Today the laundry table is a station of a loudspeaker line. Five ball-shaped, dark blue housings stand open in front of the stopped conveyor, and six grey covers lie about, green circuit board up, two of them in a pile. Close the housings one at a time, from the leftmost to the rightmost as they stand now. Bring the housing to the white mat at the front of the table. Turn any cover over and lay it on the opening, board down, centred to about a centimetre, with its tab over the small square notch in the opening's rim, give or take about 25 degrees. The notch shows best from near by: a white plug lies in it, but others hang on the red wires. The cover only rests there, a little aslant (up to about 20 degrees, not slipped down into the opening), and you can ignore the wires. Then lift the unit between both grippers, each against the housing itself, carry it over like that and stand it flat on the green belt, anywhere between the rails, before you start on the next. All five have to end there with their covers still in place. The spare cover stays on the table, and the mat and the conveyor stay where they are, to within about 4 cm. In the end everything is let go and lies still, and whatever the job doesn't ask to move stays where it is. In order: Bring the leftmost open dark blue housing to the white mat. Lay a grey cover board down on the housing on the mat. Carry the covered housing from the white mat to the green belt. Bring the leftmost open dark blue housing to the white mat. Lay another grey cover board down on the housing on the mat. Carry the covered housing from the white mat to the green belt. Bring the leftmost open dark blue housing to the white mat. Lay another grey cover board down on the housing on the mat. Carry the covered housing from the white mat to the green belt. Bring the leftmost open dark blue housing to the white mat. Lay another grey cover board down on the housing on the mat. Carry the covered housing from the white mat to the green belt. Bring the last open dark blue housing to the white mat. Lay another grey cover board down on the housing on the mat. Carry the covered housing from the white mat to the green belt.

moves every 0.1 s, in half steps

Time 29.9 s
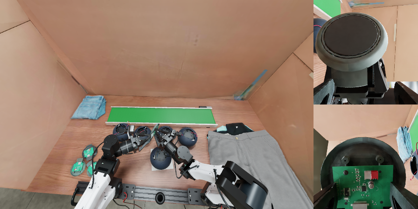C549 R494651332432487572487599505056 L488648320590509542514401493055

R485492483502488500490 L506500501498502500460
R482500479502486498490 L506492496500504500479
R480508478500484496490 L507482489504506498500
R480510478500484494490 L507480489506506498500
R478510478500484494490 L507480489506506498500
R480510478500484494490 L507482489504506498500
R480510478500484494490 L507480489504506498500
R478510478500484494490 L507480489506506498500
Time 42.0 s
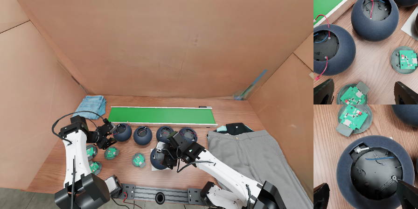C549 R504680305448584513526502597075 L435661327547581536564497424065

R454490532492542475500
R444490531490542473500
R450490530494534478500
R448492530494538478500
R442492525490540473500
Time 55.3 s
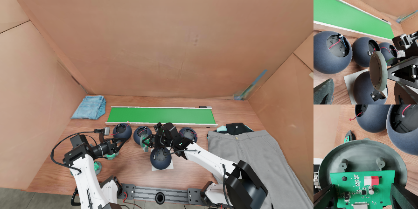C549 R480668323415550518553581526056 L451652320568540562567433470065

R534468497480524546490 L565490483477504442500
R536470499478524546490 L563490481475508444500
R536472499478522546490 L564492477469510442500
R536474501478522544490 L562492477465514445500
R536476503476524544490 L562494475459516445500
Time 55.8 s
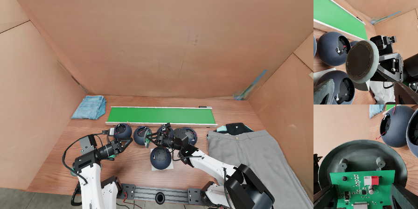C549 R484659326406518530524596516056 L464648318581521555541413472065

R537476505478524544490 L560500475454518448500
R537480509477524542490 L558502475450516452500
R533496511476522528490 L542508478451512460500
R529510514476520522490 L535514483451508468500
R527504514482520522490 L531518491462506477500
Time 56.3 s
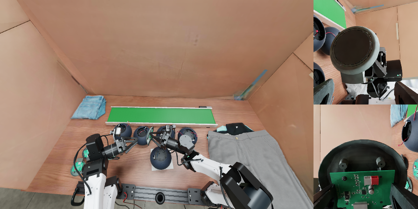C549 R488653326407499537503599510056 L472646316589510544520404481065

R525504514486518519490 L530516494471506484500
R525506512485516517490 L524520498471502488500
R523508508487514513490 L516520503477498492500
R521506506489514511490 L514522505484496495500
R521506506491514511490 L515522507488496497500
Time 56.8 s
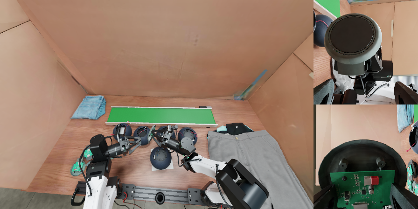C549 R490651328411490544492600506056 L477645315592508539512401491065

R520504504491514513490 L517520509492496499500
R518508504491510509490 L511520507494494500500
R516510503493508507490 L505520508494494500500
R514510499494506504490 L502520506496494502500
R514510497496506502490 L502518504
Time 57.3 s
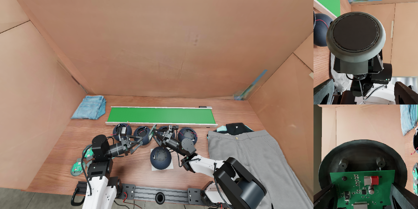C549 R491650330412487546488599504056 L478646316592508539511401494065

R514510497496506502490 L502518502
R514510497496506502490 L502518502
R510504497496504502490 L502514500
R506500500 L500508500
R504496500
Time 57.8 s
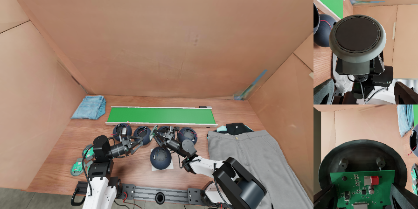C549 R492652329413489549488599502056 L478648316591509540512401495065

R504494498
R502494498
R500492498
R500494498
R500494498
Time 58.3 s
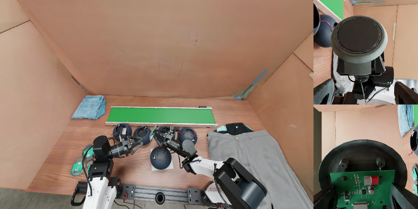C549 R492652329414488549487599502056 L478648316591509541512401495065

hold
hold
hold
hold
L506502500
L510504501
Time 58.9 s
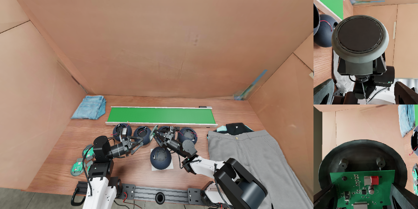C549 R492652329414488549487599502056 L479648316591509540513401493065

L520510502498502500500
L527516508496502498500
L529518512494500499500
L526518518488496499500
L520516520488494499500
